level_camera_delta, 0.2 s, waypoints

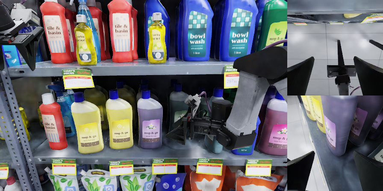R 108 339 537, -89 7 45, 45 1 89, 86. L -355 51 429, 0 88 48, 100 2 -4, 87. Camera 76, -1 33 94, 100 2 0

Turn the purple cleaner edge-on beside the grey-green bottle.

R490499507500495500501 L500500500
